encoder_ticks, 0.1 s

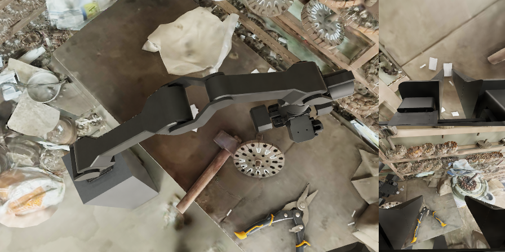R joints -1 70 73 -44 1 0, 351 -237 276, 75 -3 -66, -2 -100 2, 86. L joints -17 140 121 -61 0 90, 492 84 22, 16 -4 -99, -95 28 -16, 14. Camera 148 3 749, 15 25 -96, 86 -51 0
2042,2845,2877,1544,2063,2045,86,1856,3643,3422,1352,2046,3069,14

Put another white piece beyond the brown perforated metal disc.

2042,2845,2877,1544,2063,2045,86,1851,3638,3413,1371,2045,3070,9
